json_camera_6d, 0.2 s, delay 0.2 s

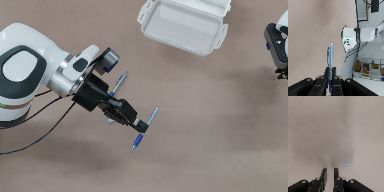R 419 -69 885, -1 43 90, -12 -90 43, 18. L -7 72 673, 80 57 19, 34 -16 -93, 8. Camera 799, 1 -43 -90
{"right": {"position": [0.419, -0.069, 0.885], "rotation": [-0.993, 0.102, -0.060, -0.118, -0.896, 0.429], "gripper": 0.018}, "left": {"position": [-0.007, 0.072, 0.673], "rotation": [0.502, -0.805, 0.317, 0.336, -0.156, -0.929], "gripper": 0.008}}

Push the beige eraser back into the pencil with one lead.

{"right": {"position": [0.419, -0.069, 0.883], "rotation": [-0.993, 0.102, -0.060, -0.118, -0.896, 0.428], "gripper": 0.017}, "left": {"position": [-0.004, 0.071, 0.673], "rotation": [0.501, -0.806, 0.317, 0.332, -0.159, -0.930], "gripper": 0.005}}
